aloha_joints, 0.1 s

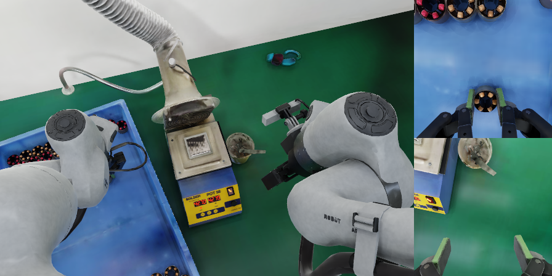R joints 6 -11 4 -154 4 157 -5, 459 -223 173, 23 5 -97, 25 -97 1, 90. L joints -21 36 10 -113 -5 158 -15, 641 190 22, 17 2 -99, 15 -99 1, 35. Camera 184 39 893, 49 -14 -86, -28 -96 0
[-0.360, 0.627, 0.168, -1.973, -0.096, 2.754, -0.264, 0.38, 0.110, -0.184, 0.073, -2.686, 0.066, 2.735, -0.095, 1.00]

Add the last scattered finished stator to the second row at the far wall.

[-0.372, 0.618, 0.179, -1.977, -0.086, 2.746, -0.274, 0.00, 0.110, -0.184, 0.073, -2.686, 0.067, 2.735, -0.095, 1.00]
